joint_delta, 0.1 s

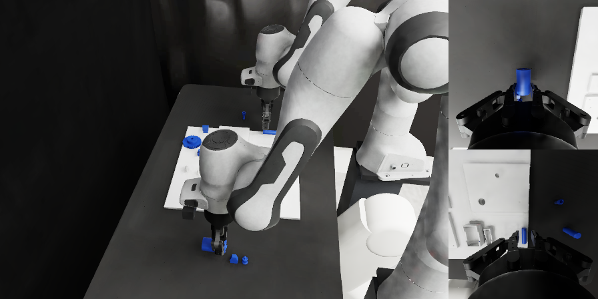R joints -2 3 -12 -159 0 162 -62, 370 -342 59, -1 -1 -100, 6 -100 1, 31. L joints -20 12 10 -147 -6 159 -51, 446 176 53, 0 -1 -100, 2 -100 1, 31. Camera 345 798 880, 11 -76 -64, -99 -15 0

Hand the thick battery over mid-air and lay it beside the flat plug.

R494495502489522509472501 L504528496510490520507469
